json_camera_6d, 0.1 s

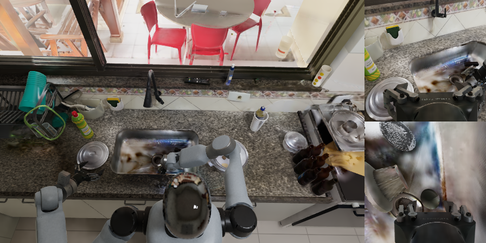R -146 330 1538, -31 35 88, -18 89 -42, 60. L -454 230 1169, 30 -30 91, 92 35 -18, 102. Camera 1479, 2 -56 -83
{"right": {"position": [-0.146, 0.330, 1.538], "rotation": [0.935, 0.283, 0.213, -0.175, 0.892, -0.417], "gripper": 0.060}, "left": {"position": [-0.454, 0.230, 1.169], "rotation": [0.257, -0.888, -0.380, 0.920, 0.346, -0.185], "gripper": 0.102}}

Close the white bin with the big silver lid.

{"right": {"position": [-0.130, 0.313, 1.497], "rotation": [0.936, 0.281, 0.213, -0.174, 0.893, -0.414], "gripper": 0.061}, "left": {"position": [-0.454, 0.230, 1.169], "rotation": [0.257, -0.888, -0.380, 0.920, 0.346, -0.185], "gripper": 0.102}}
